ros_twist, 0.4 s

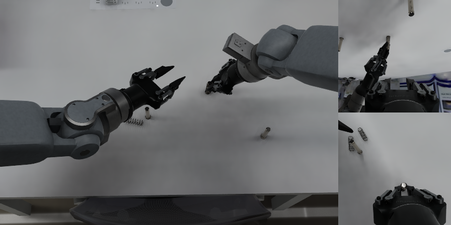R 566 -115 40, 18 40 -90, 91 -42 0, 16. L 533 -21 179, 61 -67 -43, 74 67 1, 37. Camera 100 6 1011, 37 -1 -93, -2 -100 0

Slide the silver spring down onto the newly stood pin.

right_twist: {linear: {x: 0.001, y: -0.001, z: 0.001}, angular: {x: 0.00, y: -0.01, z: 0.00}}
right_gripper: {position: 0.037}
left_twist: {linear: {x: 0.000, y: 0.000, z: 0.000}, angular: {x: 0.00, y: 0.00, z: 0.00}}
left_gripper: {position: 0.037}
